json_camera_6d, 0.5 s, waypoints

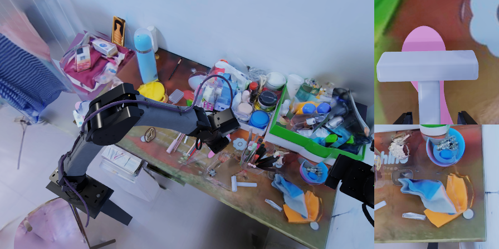R 357 122 491, 22 8 97, 87 43 -23, 90. L 117 65 864, 34 26 90, 56 71 -42, 26. Camera 800, 0 -50 -87
{"right": {"position": [0.357, 0.122, 0.491], "rotation": [0.437, -0.899, -0.023, 0.873, 0.430, -0.230], "gripper": 0.090}, "left": {"position": [0.117, 0.065, 0.864], "rotation": [0.752, -0.652, -0.094, 0.565, 0.712, -0.417], "gripper": 0.026}}

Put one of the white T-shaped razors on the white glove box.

{"right": {"position": [0.357, 0.122, 0.491], "rotation": [0.437, -0.899, -0.023, 0.873, 0.430, -0.230], "gripper": 0.090}, "left": {"position": [0.118, 0.058, 0.860], "rotation": [0.747, -0.657, -0.102, 0.566, 0.709, -0.420], "gripper": 0.000}}
